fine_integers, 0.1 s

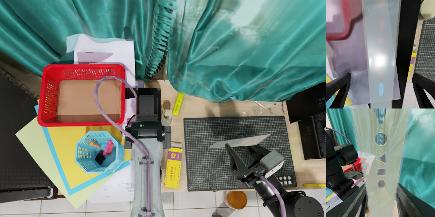R 379 8 213, 85 53 -2, 53 -85 1, 39. L 422 226 14, 10 0 -100, 0 -100 0, 88. Camera 318 216 768, 26 -5 -96, -2 -100 5
37922,831,21300,-19265,-5574,-18925,3862,42154,22594,1449,31365,-33,1497,8808

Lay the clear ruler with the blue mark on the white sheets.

37920,828,21302,-19256,-5552,-18924,2794,41152,22503,4383,31456,197,1727,8957
